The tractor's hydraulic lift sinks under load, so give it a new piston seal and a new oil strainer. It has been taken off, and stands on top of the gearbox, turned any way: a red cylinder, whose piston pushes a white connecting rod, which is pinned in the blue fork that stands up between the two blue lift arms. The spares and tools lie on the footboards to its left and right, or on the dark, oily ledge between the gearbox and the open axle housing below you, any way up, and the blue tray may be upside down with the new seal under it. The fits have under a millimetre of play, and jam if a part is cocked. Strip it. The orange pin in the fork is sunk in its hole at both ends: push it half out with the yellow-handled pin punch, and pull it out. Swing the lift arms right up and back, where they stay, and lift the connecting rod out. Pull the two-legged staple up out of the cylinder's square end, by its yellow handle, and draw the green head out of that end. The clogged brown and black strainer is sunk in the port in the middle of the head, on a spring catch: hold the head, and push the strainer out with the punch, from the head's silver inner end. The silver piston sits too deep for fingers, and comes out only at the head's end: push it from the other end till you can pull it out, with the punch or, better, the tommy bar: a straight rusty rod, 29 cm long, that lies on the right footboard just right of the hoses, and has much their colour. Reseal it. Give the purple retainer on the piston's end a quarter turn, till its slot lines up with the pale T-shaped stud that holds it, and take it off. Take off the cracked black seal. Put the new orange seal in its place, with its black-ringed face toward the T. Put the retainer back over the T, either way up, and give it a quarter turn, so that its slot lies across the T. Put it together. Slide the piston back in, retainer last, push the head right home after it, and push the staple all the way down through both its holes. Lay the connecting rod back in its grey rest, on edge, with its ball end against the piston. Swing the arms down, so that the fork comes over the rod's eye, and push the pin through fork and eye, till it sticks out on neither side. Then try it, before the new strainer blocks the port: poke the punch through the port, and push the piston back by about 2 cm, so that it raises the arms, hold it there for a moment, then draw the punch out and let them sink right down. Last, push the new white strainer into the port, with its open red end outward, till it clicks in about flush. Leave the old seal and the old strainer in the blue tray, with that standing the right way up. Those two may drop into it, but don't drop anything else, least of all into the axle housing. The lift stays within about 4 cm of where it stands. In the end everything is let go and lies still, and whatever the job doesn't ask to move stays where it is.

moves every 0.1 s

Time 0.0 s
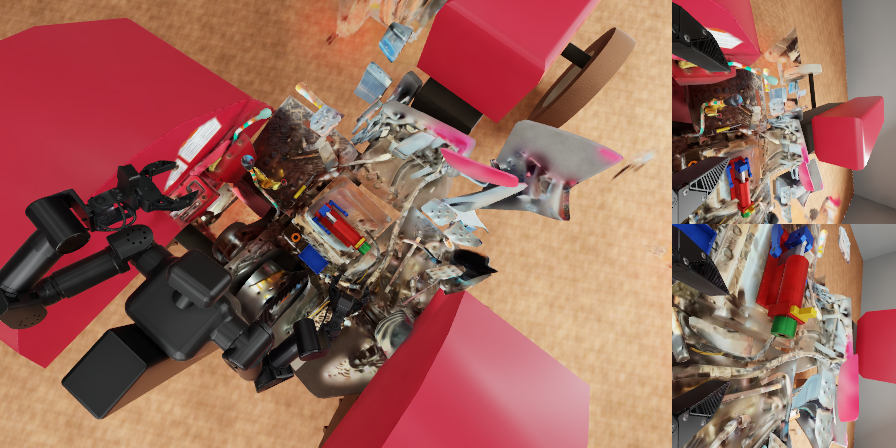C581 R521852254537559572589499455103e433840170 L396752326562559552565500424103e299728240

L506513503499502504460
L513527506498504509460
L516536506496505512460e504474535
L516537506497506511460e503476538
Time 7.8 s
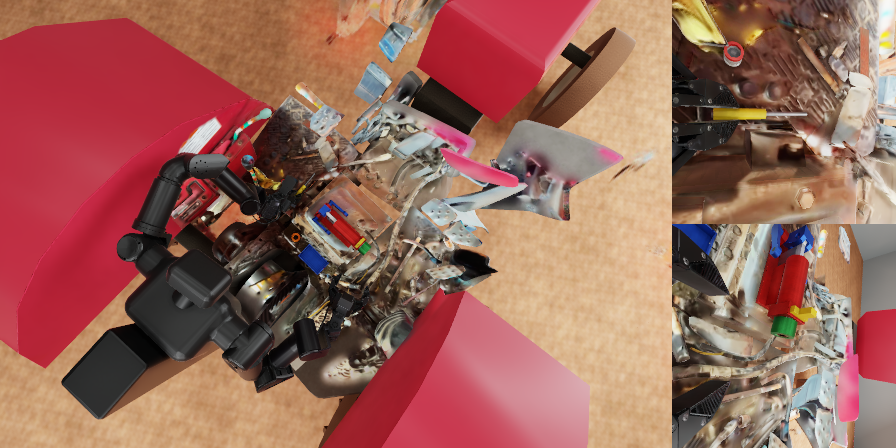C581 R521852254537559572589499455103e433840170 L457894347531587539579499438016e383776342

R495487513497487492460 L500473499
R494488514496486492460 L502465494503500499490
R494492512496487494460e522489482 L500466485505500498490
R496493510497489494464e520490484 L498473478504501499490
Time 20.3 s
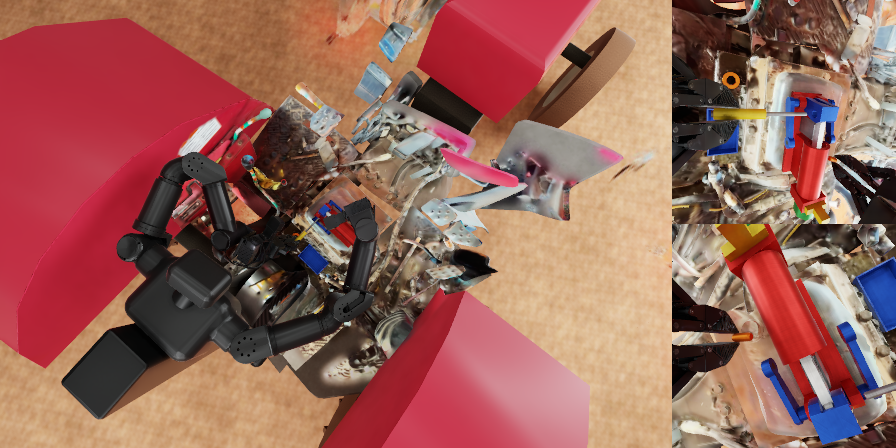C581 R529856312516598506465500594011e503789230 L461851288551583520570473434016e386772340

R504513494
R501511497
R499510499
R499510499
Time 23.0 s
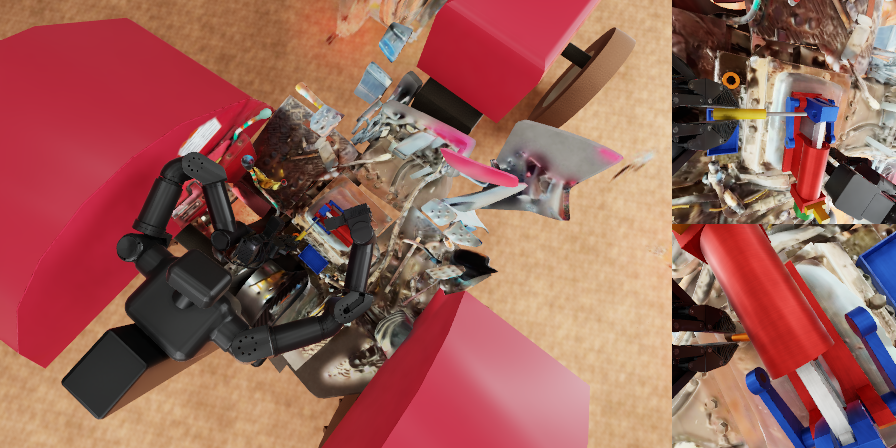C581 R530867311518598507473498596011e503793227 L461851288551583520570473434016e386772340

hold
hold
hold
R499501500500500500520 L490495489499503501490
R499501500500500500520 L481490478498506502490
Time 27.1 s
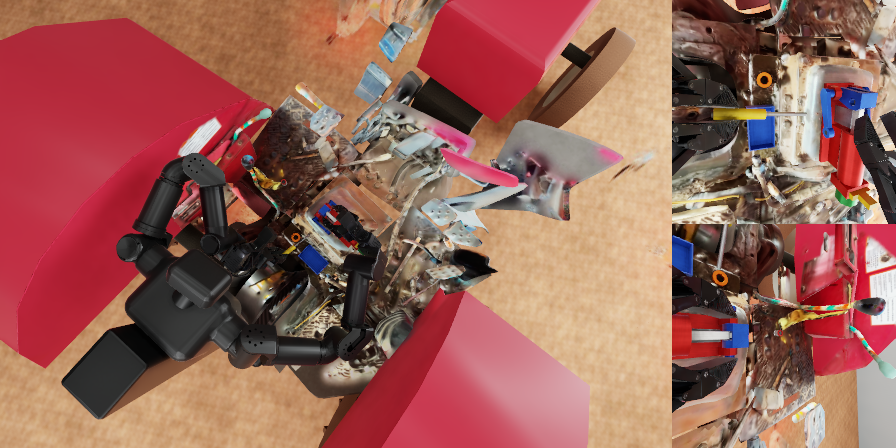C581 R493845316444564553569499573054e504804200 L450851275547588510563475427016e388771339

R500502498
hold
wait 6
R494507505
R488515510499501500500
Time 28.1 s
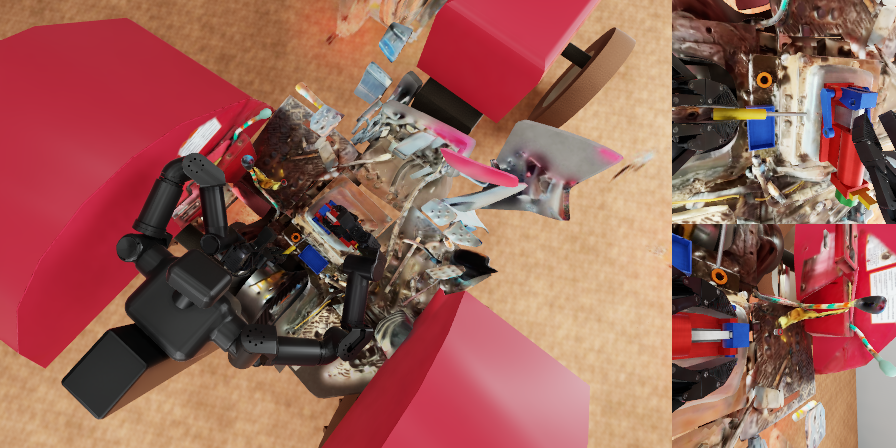C581 R493846317445564554570499572054e503805200 L450851275547588510563475427016e388771339

R482520513
R482521513
R489514507499499500479
R495507501499499500479
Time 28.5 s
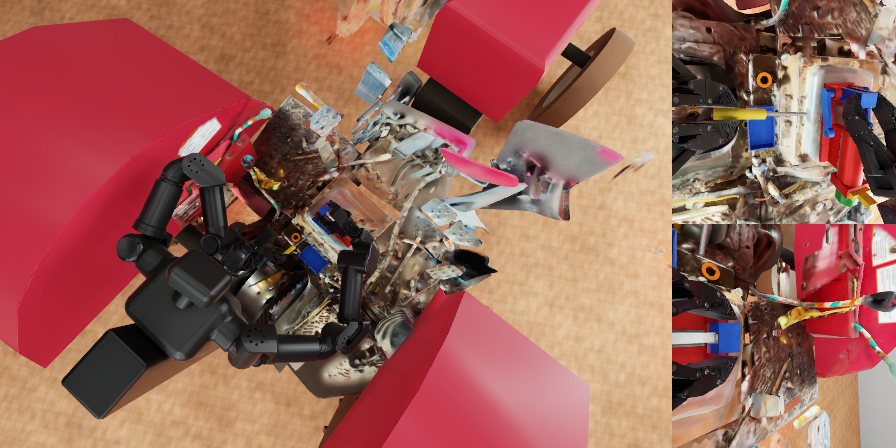C581 R487852321445564553569500572044e502808204 L450851275547588510563475427016e388771339

R500502500499500500484
R500502500499500500494
hold
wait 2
R497502503495500495506
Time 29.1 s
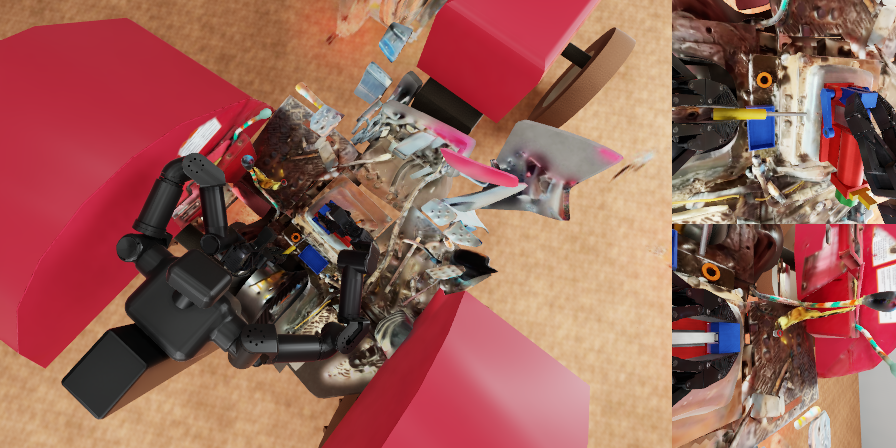C581 R487852321446566552569500572038e502807205 L450851275547588510563475427016e388771339

R494502506491500490500
R492502508489500488500
R491502508489499488500
R491503509490499488500
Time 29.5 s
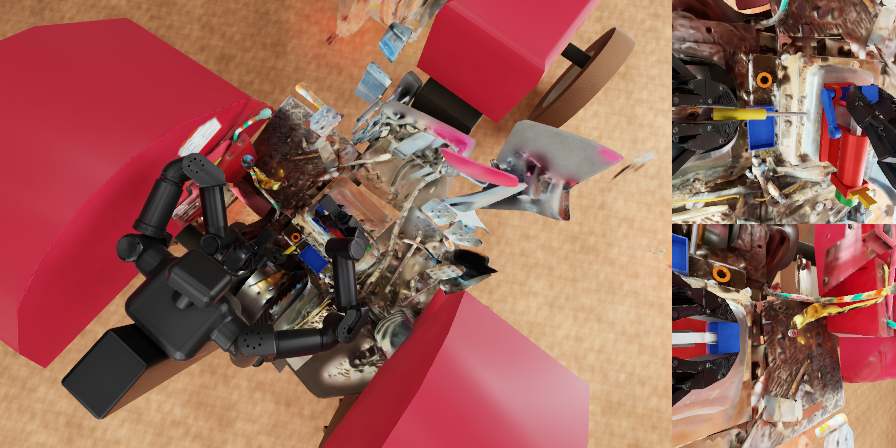C581 R485853322456579542570501572038e503803213 L450851275547588510563475427016e388771339

R491503509490499488500
R491504508490499488500
R491504508490499488500
R492506507490499488500
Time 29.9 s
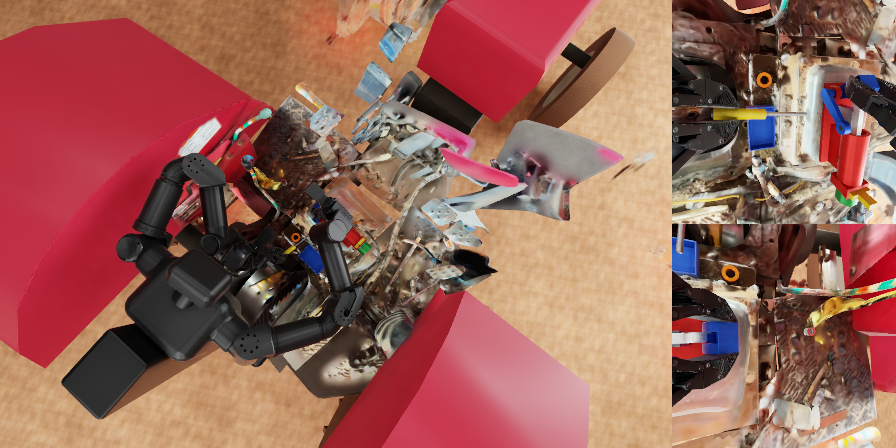C581 R483856325472592527570500571038e501797227 L450851275547588510563475427016e388771339

R492506507489499488500
R493507507489499489500
R493508506489499489500e483488535
R494508505490499489500
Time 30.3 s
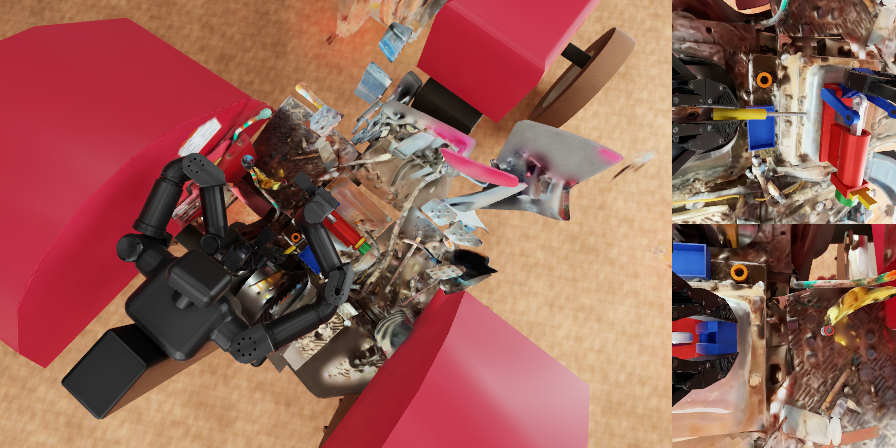C581 R481858327486598513570501571038e497792240 L450851275547588510563475427016e388771339

R495507504492499491500
R497505503494499493500
R498503502497499496500
R498503501497499496500
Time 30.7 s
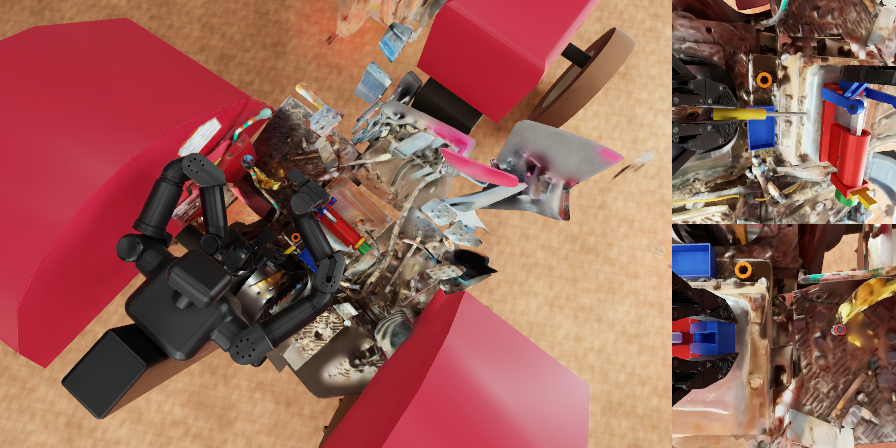C581 R480861328496600504570500572038e492789248 L450851275547588510563475427016e388771339

R498504501495499495500
R498505501494499495500
R498505501494500495500
R499503501497500497500
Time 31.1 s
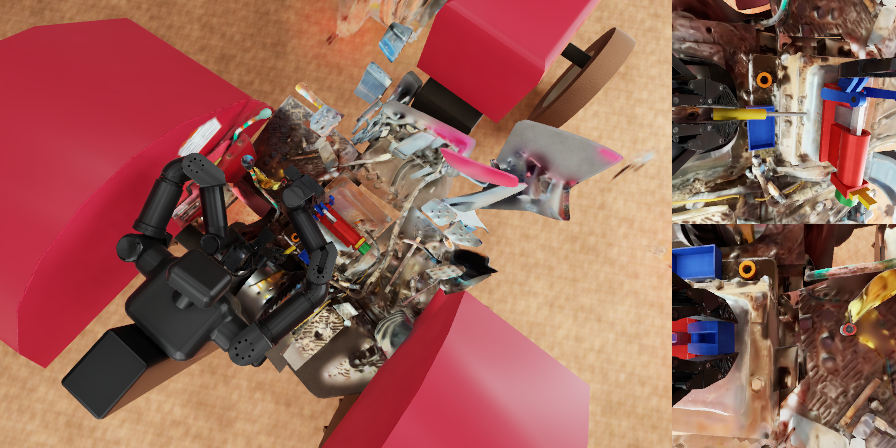C581 R480863328503600496570500572038e487786254 L450851275547588510563475427016e388771339

hold
hold
hold
R499502500498499498500
R499503500497499496500
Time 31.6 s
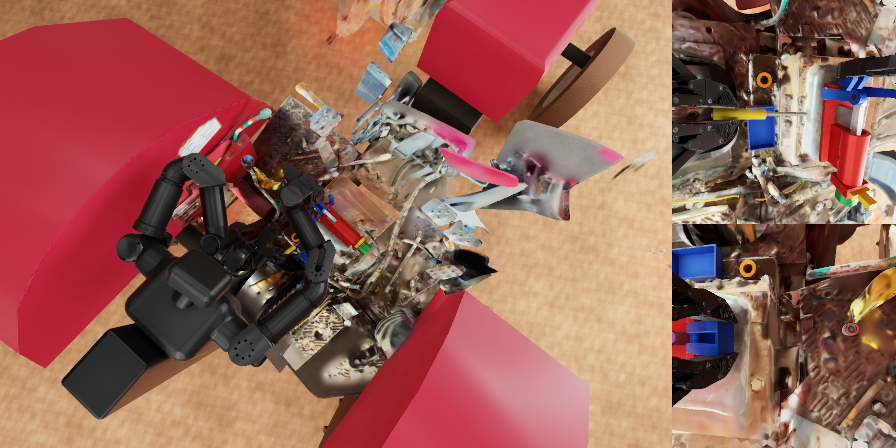C581 R480864328506600495569500572038e485786256 L450851275547588510563475427016e388771339

R499504500496500496500
R500504500496500496500
R500505500496500496500
R500504499495500496500
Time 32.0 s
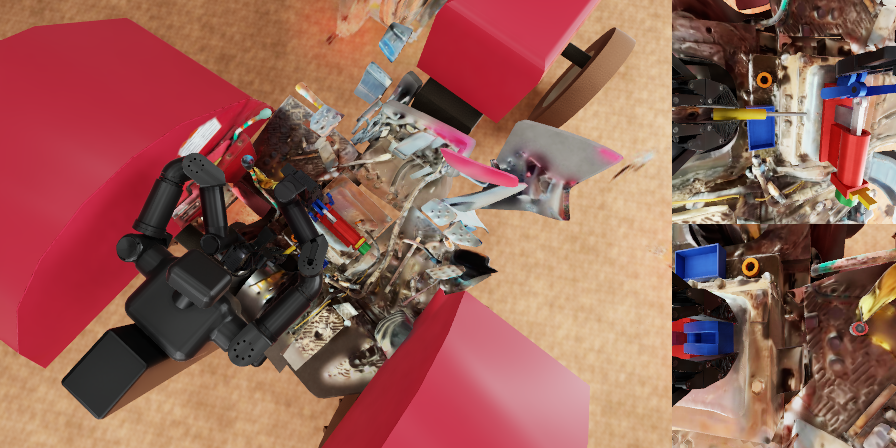C581 R480865328511599489569500572038e481785259 L450851275547588510563475427016e388771339

R500503499497500497500
hold
hold
hold
R500502499498500498500
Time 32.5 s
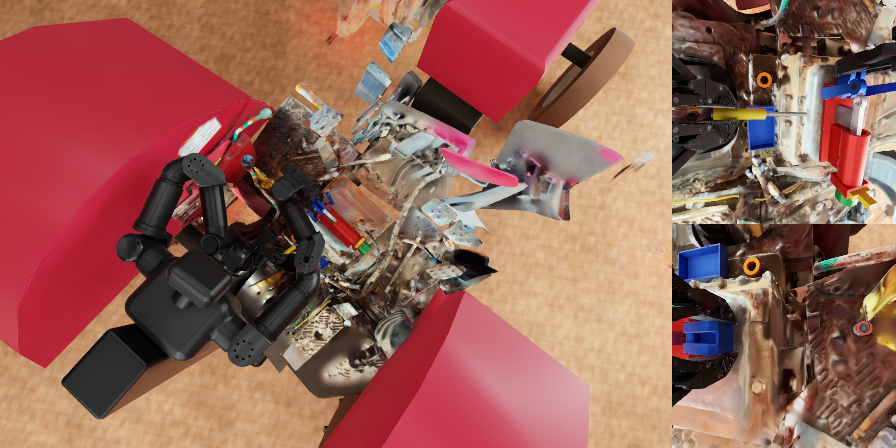C581 R480866328514598487569500572038e478785261 L450851275547588510563475427016e388771339

R500504499496500496500
R501505497497499496500
R501505497
R500503498e497520496
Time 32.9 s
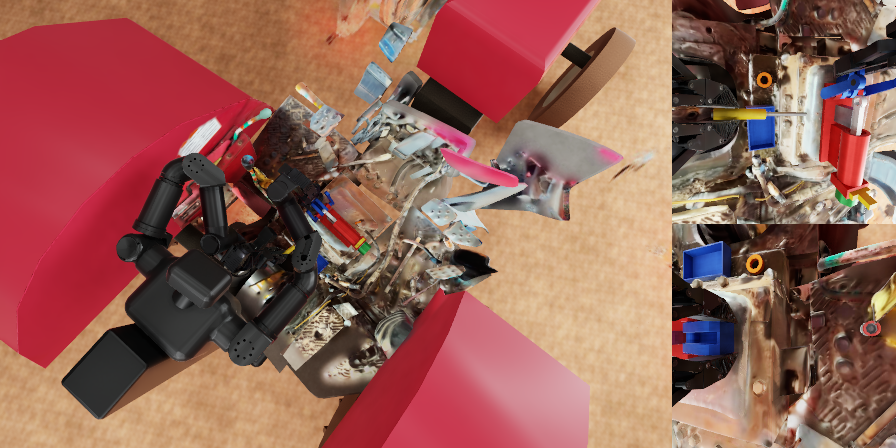C581 R480866328519597485568498573038e476788262 L450851275547588510563475427016e388771339

R500502498e497518496
R500500500500500500500
R500500500
hold
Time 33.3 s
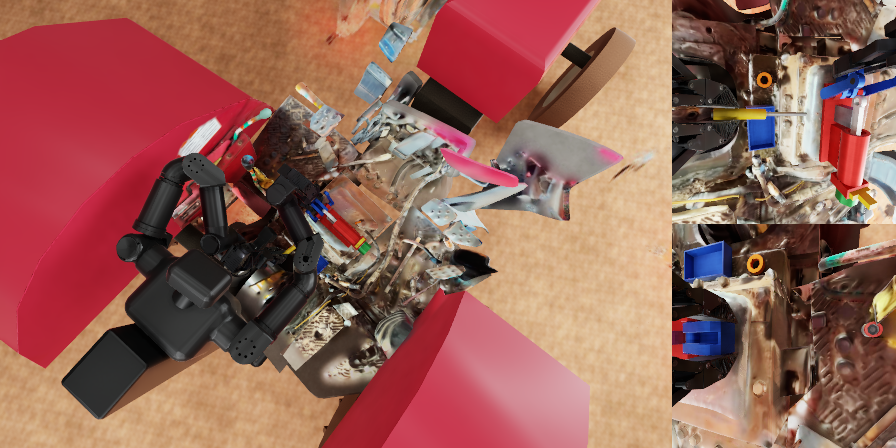C581 R480867328519597485568498573038e476792261 L450851275547588510563475427016e388771339

hold
hold
R500500500500500500516
R500500500500500500516
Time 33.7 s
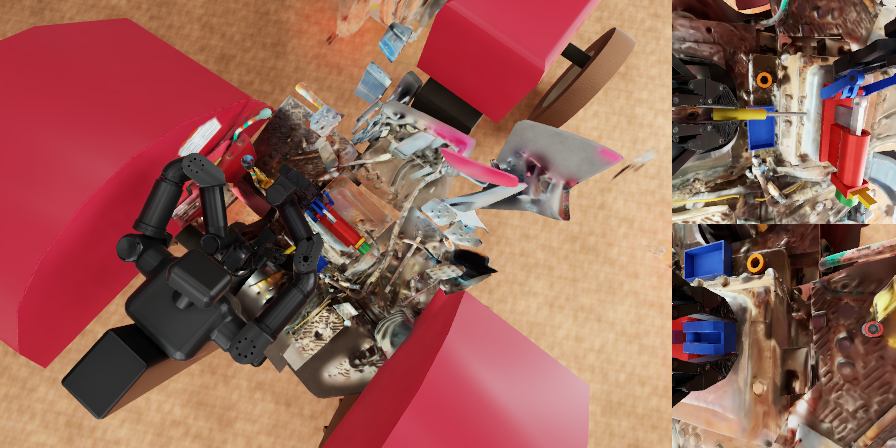C581 R480867328520597485568498573045e476792261 L450851275547588510563475427016e388771339

R500500500500500501513
R499500500500501501505
hold
hold
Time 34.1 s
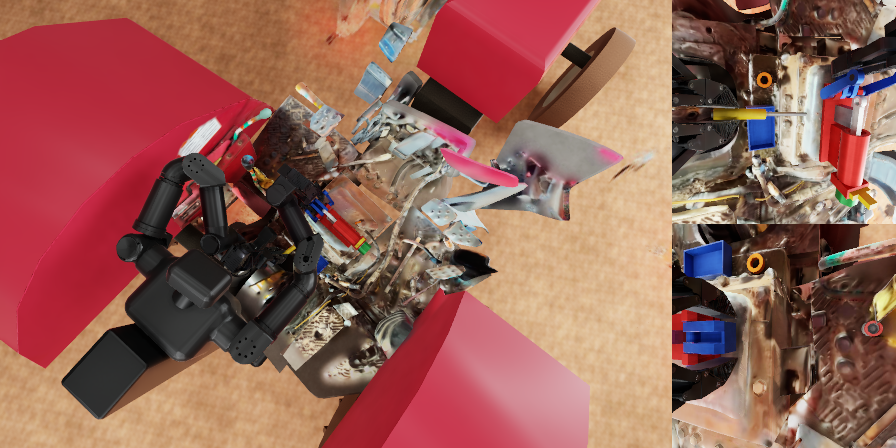C581 R480867328519597485568498573053e476792261 L450851275547588510563475427016e388771339

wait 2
R498489501
R496478503
R496471506
R495471507
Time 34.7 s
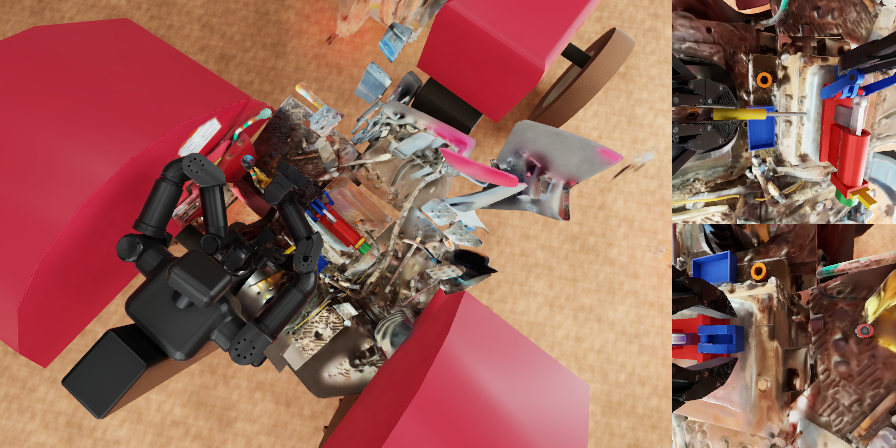C581 R478859328518597484569499573053e477789261 L450851275547588510563475427016e388771339

R497474507505495503477
R500477507509492506477
R505477501509494509482e533484477
R504477497509495512493e533483475
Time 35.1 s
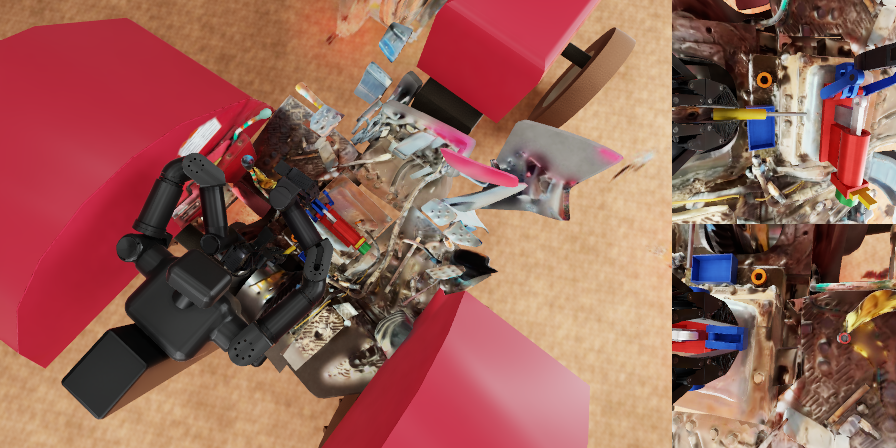C581 R477851329508600496562498578032e485785256 L450851275547588510563475427016e388771339

R517472491505501503500
R522478484499506498500
R519484484497506496500
R513491491499504497500
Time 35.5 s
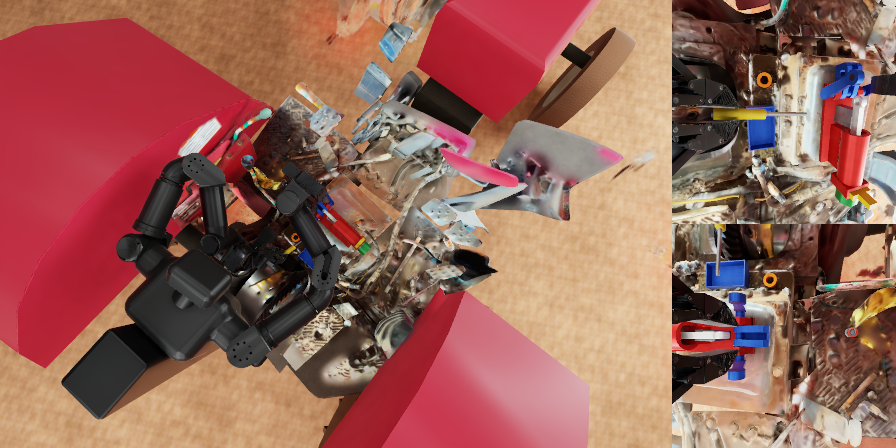C581 R484843324508600495567498574031e491778251 L450851275547588510563475427016e388771339

R511495491498502497500e504480497
R510497489497501498500e504478497
R515493490498501496500
R511496491498501497500
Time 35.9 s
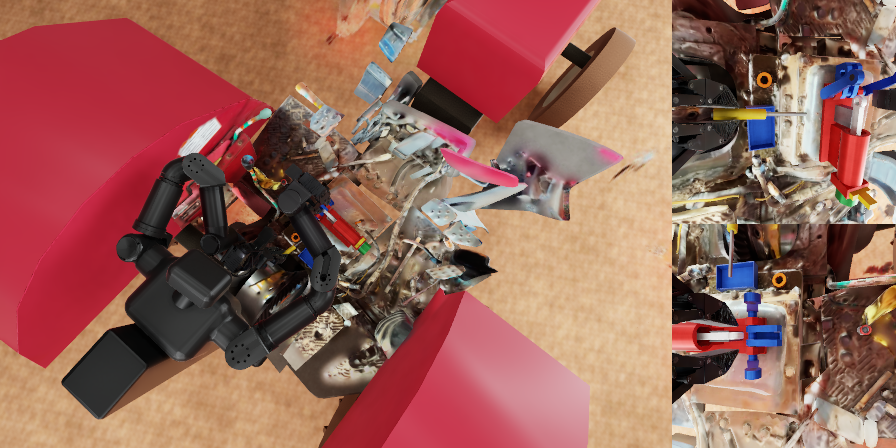C581 R488842320511599492569498573031e493772250 L450851275547588510563475427016e388771339

R507498492497500499500
R506498494e500485499
R507498495499501499500e500483499
R509495497499501497500
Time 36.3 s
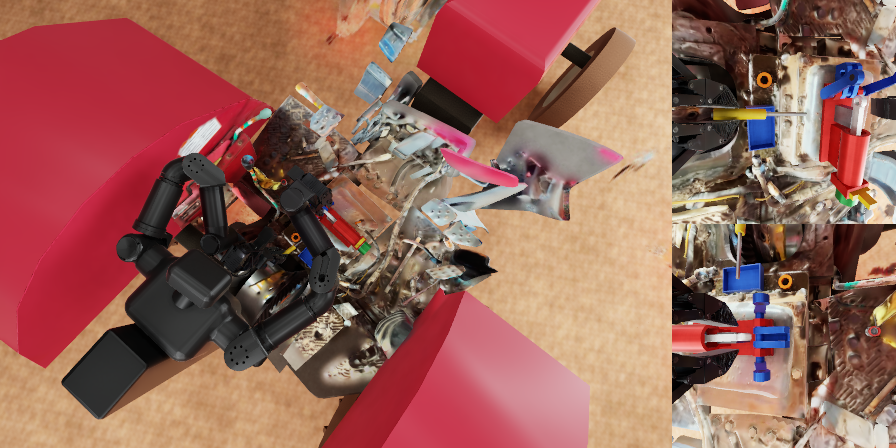C581 R490841318511599489569500572031e493768249 L450851275547588510563475427016e388771339

R506497496
R504499495498500499500
R503499496
R502499498
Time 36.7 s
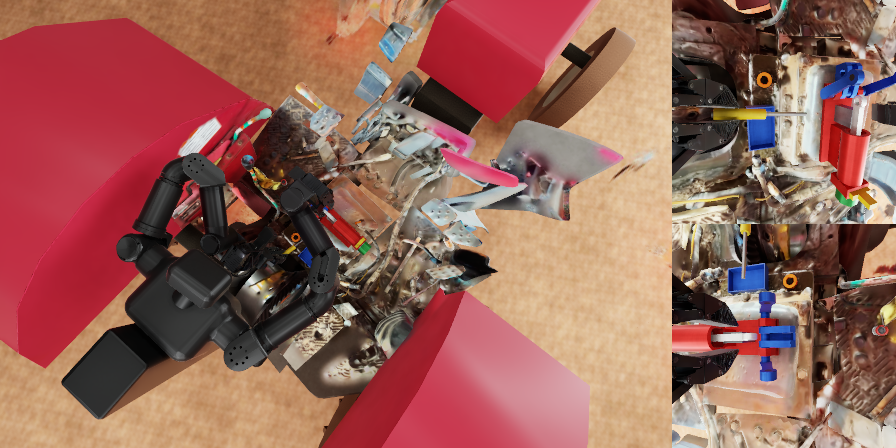C581 R491841317513598488569500572031e493767249 L450851275547588510563475427016e388771339

Re499492500
Re499493500
R503498501
hold
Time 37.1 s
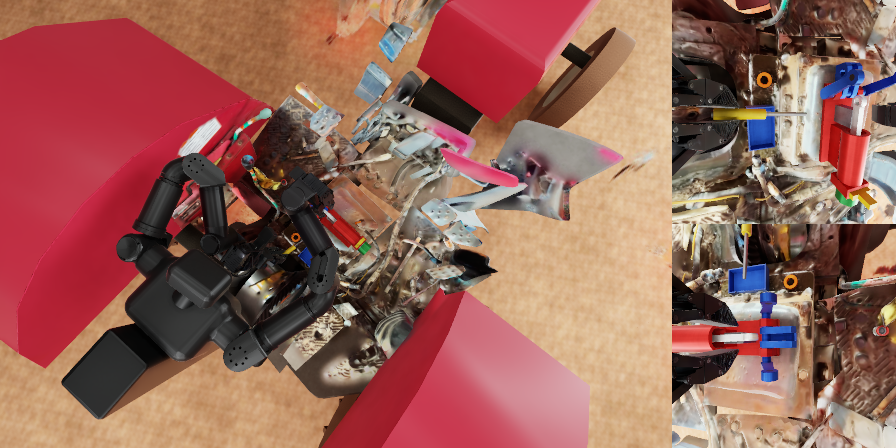C581 R492841316512598487570500572031e493765249 L450851275547588510563475427016e388771339

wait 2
R500509501
R499517501
R498516499500500500500
R499513499
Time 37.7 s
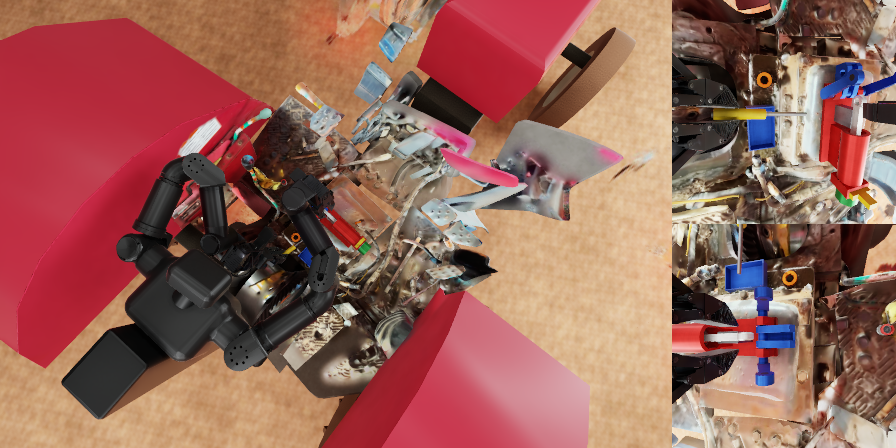C581 R492846317513598488569500572031e493768249 L450851275547588510563475427016e388771339

R500511499
R500511498
R501507499
R500506500
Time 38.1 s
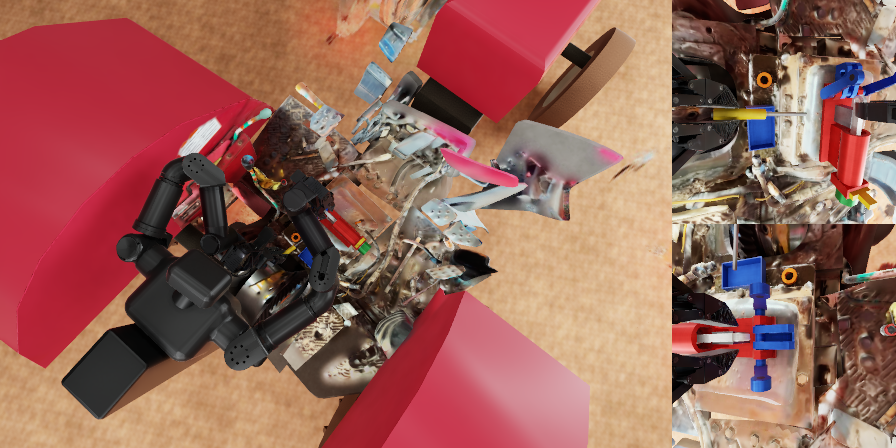C581 R492849316513598487569500572031e493770249 L450851275547588510563475427016e388771339

R501505500
R501506499
R501506499
R500506500
